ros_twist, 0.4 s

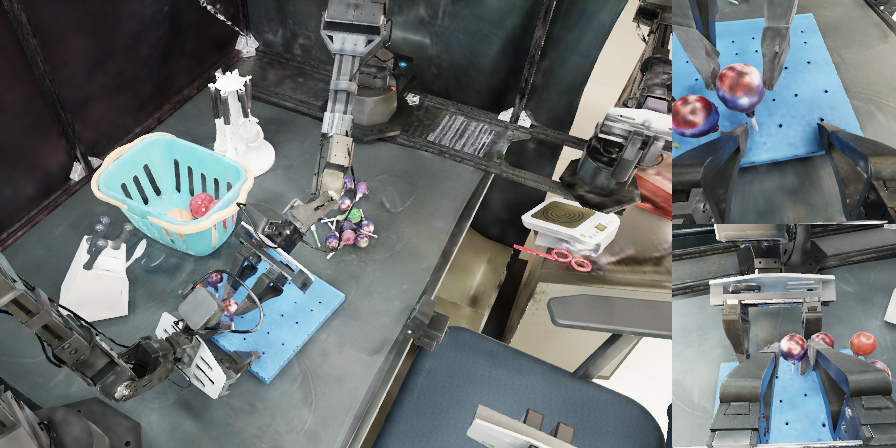R -72 165 88, 24 90 -35, 97 -26 0, 24. L -88 188 24, -24 -79 -57, -95 30 -2, 63. Camera -426 516 782, 31 -60 -73, -89 -46 1

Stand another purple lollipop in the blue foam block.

right_twist: {linear: {x: -0.025, y: -0.028, z: 0.004}, angular: {x: 0.55, y: -0.06, z: 0.04}}
right_gripper: {position: 0.000}
left_twist: {linear: {x: 0.000, y: 0.000, z: 0.003}, angular: {x: 0.00, y: 0.00, z: 0.01}}
left_gripper: {position: 0.063}
